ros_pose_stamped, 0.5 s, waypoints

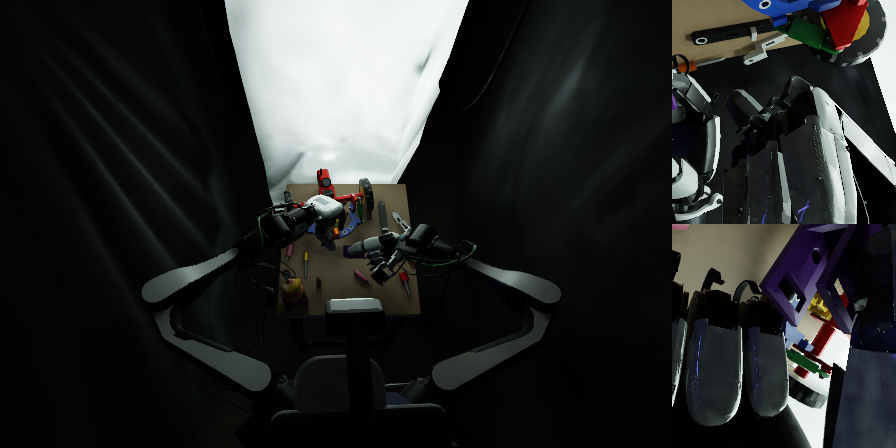R 388 -22 122, 44 89 -10, -27 24 93, 36, tips 49 101 62, 50 40 68, 27 74 -2, 39 71 -18, 48 69 -36. L 429 28 151, -29 -65 -71, 92 -40 -1, 45, tips 32 -114 65, 36 -37 73, 25 -74 9, 40 -72 -4, 57 -69 -15. Camera -100 38 1163, 49 -1 -87, 1 -100 1
right_pose: {position: {x: 0.3880, y: -0.0224, z: 0.1224}, orientation: {x: 0.038, y: 0.740, z: 0.617, w: 0.264}}
right_gripper: {position: 0.0361}
right_thumb: {thumb_x: 0.0486, thumb_y: 0.1011, thumb_z: 0.0622}
right_index: {index_x: 0.0503, index_y: 0.0395, index_z: 0.0681}
right_middle: {middle_x: 0.0272, middle_y: 0.0737, middle_z: -0.0024}
right_ring: {ring_x: 0.0390, ring_y: 0.0712, ring_z: -0.0180}
right_little: {little_x: 0.0479, little_y: 0.0688, little_z: -0.0362}
left_pose: {position: {x: 0.4285, y: 0.0280, z: 0.1511}, orientation: {x: 0.773, y: 0.506, z: -0.323, w: 0.207}}
left_gripper: {position: 0.0445}
left_thumb: {thumb_x: 0.0317, thumb_y: -0.1142, thumb_z: 0.0654}
left_index: {index_x: 0.0358, index_y: -0.0367, index_z: 0.0733}
left_middle: {middle_x: 0.0252, middle_y: -0.0740, middle_z: 0.0087}
left_ring: {ring_x: 0.0404, ring_y: -0.0723, ring_z: -0.0044}
left_little: {little_x: 0.0570, little_y: -0.0692, little_z: -0.0154}

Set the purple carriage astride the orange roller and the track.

right_pose: {position: {x: 0.3881, y: -0.0444, z: 0.1364}, orientation: {x: 0.199, y: 0.689, z: 0.640, w: 0.275}}
right_gripper: {position: 0.0000}
right_ring: {ring_x: 0.0391, ring_y: 0.0712, ring_z: -0.0179}
right_little: {little_x: 0.0478, little_y: 0.0687, little_z: -0.0362}
left_pose: {position: {x: 0.4285, y: 0.0280, z: 0.1511}, orientation: {x: 0.771, y: 0.508, z: -0.319, w: 0.213}}
left_gripper: {position: 0.0428}
left_thumb: {thumb_x: 0.0317, thumb_y: -0.1134, thumb_z: 0.0654}
left_index: {index_x: 0.0359, index_y: -0.0378, index_z: 0.0731}
